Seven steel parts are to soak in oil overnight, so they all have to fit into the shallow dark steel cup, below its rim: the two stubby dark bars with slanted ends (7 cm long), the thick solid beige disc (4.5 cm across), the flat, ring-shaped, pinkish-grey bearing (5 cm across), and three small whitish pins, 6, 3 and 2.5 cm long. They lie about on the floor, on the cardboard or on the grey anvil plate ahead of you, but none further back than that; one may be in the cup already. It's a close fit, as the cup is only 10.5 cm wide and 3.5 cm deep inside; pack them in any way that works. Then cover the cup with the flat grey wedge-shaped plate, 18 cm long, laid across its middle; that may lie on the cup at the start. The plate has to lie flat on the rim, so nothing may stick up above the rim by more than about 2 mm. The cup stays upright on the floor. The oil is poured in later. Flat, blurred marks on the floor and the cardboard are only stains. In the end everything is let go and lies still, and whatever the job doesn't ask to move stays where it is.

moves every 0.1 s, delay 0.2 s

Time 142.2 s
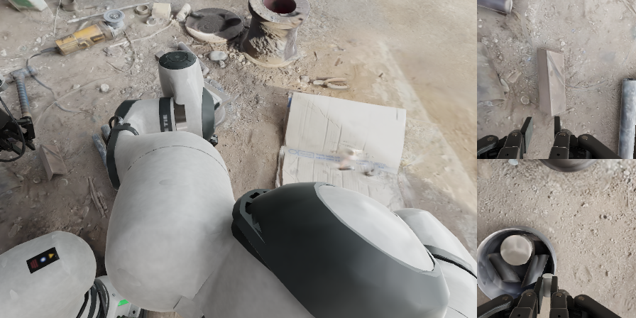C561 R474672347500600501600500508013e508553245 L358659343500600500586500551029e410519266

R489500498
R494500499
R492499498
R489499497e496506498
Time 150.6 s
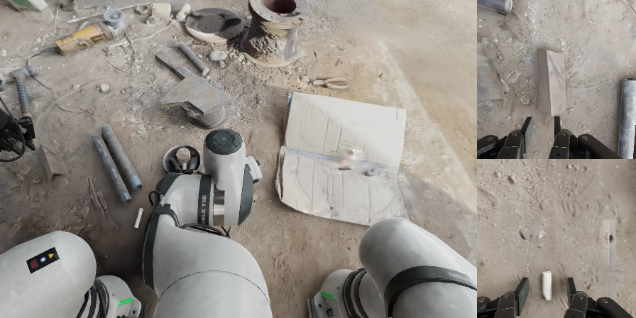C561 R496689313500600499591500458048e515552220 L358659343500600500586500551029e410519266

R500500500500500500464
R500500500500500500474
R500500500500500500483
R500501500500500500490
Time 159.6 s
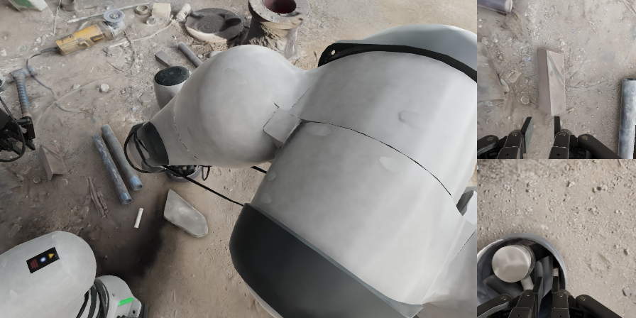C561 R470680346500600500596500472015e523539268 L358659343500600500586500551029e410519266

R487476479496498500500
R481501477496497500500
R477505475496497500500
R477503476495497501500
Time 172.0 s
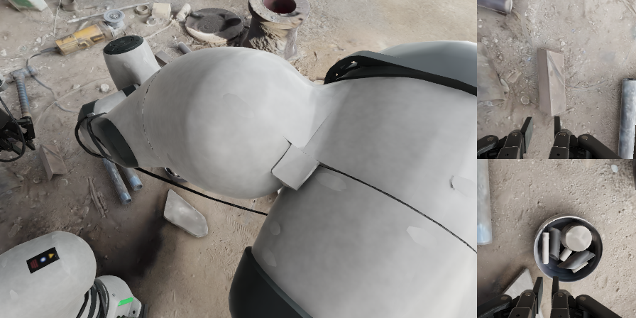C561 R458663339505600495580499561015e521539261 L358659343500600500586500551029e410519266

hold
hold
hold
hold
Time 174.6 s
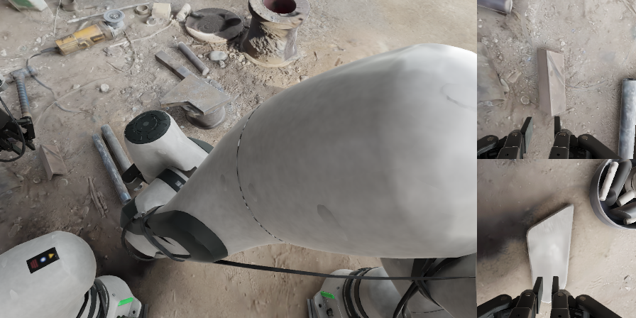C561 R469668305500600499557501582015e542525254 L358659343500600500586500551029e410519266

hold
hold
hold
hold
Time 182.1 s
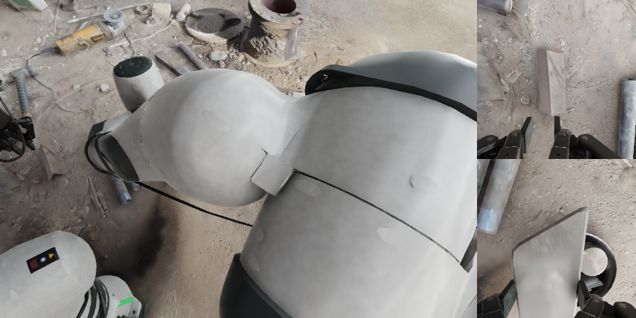C561 R456671340500600499556501583072e519541262 L358659343500600500586500551029e410519266

R506510512
R501509506
R503509509
R504508509
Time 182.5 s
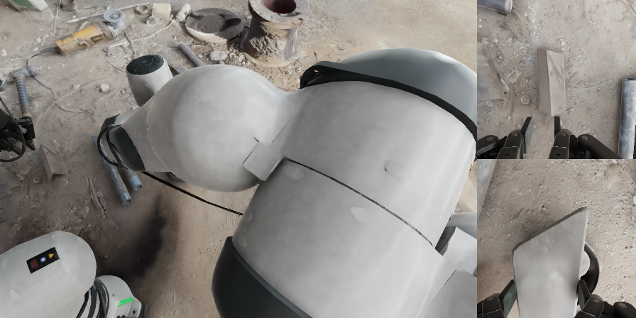C561 R460673345501600500555500584072e518542264 L358659343500600500586500551029e410519266

R501504505
R498505501
R498507500
R499509501
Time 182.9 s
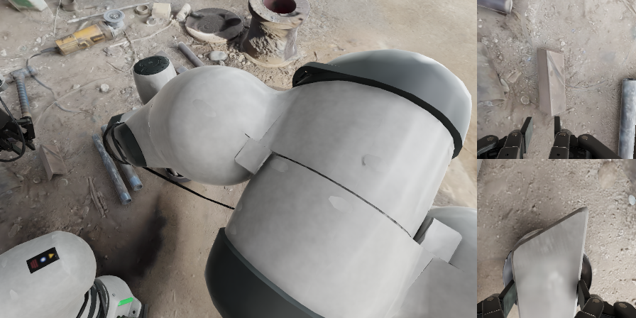C561 R462676348500600500555500584072e517544266 L358659343500600500586500551029e410519266

R500508501
R499507501
R499504501
R499502501
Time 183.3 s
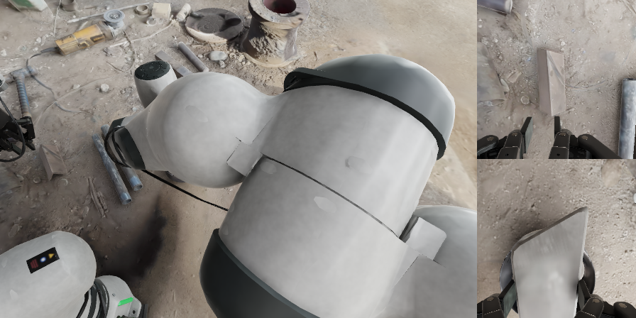C561 R462679348501600500555500584072e516545266 L358659343500600500586500551029e410519266

hold
hold
hold
hold
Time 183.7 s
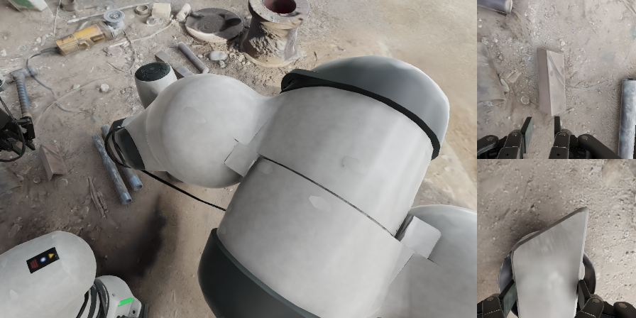C561 R462680348500600500555500584072e516546267 L358659343500600500586500551029e410519266

R500500500500500500518
R500500500500500500518
R500500500500500500518
R501500499500500500512
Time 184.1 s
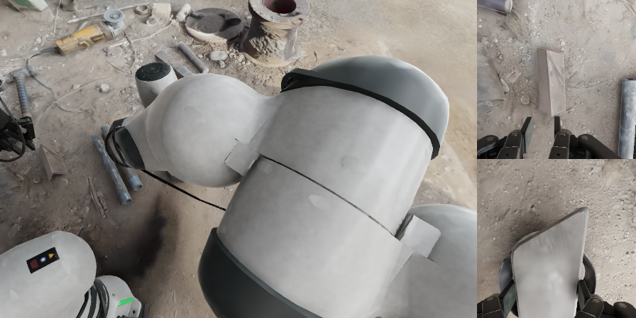C561 R461680348500600500555500584072e516546267 L358659343500600500586500551029e410519266

R504485498
R503466498
R506451495
R511453492
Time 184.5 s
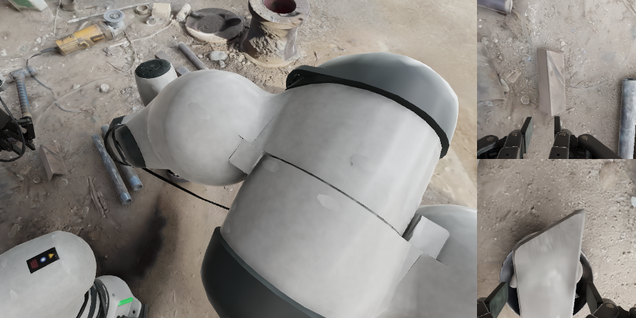C561 R461676348499600501555500584089e518544266 L358659343500600500586500551029e410519266

R513459493
R511459492
R507475494
R504493497
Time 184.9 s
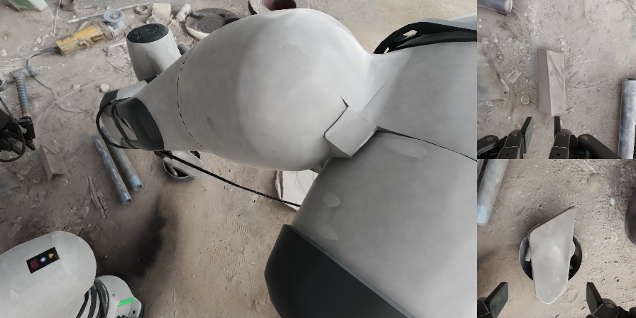C561 R464659347499600500555500584089e527534263 L358659343500600500586500551029e410519266

R501506500
R499504500
hold
hold
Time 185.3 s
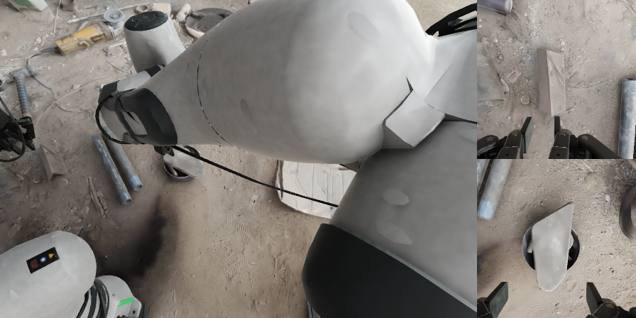C561 R466652345500600500555500584089e532531261 L358659343500600500586500551029e410519266

hold
hold
hold
hold
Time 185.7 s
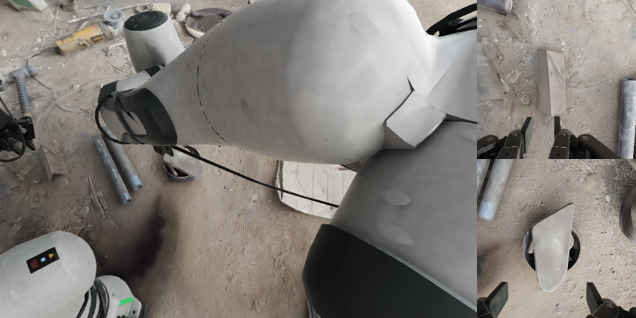C561 R466652345500600500555500584089e532531261 L358659343500600500586500551029e410519266

hold
hold
hold
hold
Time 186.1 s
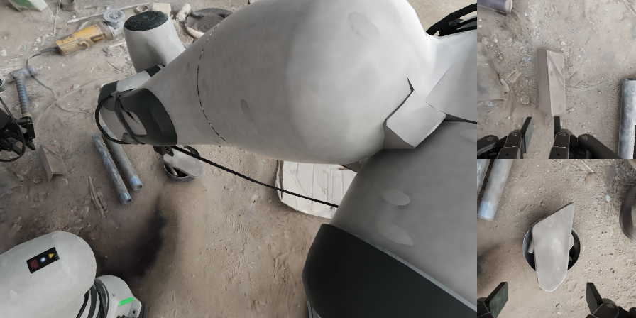C561 R466652345500600500555500584089e532531261 L358659343500600500586500551029e410519266

hold
hold
hold
hold
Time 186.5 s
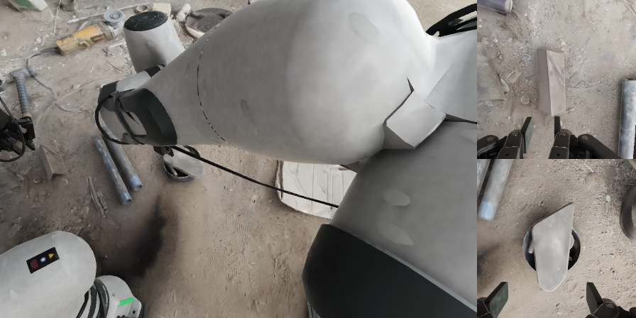C561 R466652345500600500555500584089e532531261 L358659343500600500586500551029e410519266

done
